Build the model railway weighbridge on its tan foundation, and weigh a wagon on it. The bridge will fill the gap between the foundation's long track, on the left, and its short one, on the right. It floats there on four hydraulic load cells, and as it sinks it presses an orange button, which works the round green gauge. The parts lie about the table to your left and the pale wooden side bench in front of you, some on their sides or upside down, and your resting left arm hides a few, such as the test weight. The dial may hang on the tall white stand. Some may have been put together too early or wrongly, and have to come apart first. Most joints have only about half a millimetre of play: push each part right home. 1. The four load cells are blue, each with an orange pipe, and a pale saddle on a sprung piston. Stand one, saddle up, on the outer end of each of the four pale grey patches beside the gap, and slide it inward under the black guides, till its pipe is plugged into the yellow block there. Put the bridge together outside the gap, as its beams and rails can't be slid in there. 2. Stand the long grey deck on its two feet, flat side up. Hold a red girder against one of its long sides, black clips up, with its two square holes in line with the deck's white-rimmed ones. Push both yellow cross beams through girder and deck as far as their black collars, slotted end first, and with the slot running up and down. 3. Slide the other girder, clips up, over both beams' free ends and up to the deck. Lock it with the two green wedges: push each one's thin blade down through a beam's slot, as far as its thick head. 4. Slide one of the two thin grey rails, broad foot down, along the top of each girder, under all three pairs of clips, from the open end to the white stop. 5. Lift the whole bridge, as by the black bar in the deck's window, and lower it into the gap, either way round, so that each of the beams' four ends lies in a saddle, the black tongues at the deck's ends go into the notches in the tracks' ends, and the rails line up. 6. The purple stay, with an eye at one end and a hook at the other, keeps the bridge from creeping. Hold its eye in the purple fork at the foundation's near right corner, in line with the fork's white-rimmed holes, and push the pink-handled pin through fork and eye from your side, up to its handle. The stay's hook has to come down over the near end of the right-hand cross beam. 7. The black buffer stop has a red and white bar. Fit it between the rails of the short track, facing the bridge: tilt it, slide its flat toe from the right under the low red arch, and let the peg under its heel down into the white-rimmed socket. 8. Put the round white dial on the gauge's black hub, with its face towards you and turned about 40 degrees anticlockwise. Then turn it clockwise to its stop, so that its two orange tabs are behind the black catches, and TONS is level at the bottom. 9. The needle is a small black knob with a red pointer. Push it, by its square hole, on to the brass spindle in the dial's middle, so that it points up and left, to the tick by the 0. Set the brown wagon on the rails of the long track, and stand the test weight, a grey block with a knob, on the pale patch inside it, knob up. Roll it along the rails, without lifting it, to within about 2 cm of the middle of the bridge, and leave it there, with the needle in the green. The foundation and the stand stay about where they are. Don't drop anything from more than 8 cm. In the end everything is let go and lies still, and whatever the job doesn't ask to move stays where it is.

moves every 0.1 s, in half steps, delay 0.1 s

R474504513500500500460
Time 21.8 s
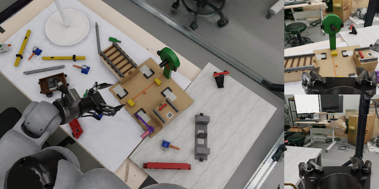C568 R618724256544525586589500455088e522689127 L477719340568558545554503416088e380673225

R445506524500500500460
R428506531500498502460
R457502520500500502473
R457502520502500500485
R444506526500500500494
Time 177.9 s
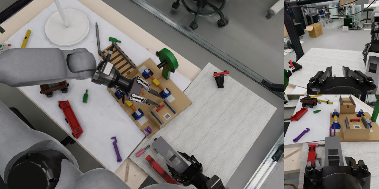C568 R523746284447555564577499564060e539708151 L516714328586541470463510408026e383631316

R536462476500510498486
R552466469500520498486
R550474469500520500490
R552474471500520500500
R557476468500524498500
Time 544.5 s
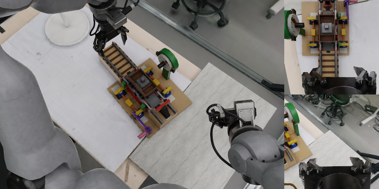C568 R565698316516576563597476504087e587572216 L474703372503600493422498437087e438567316

done
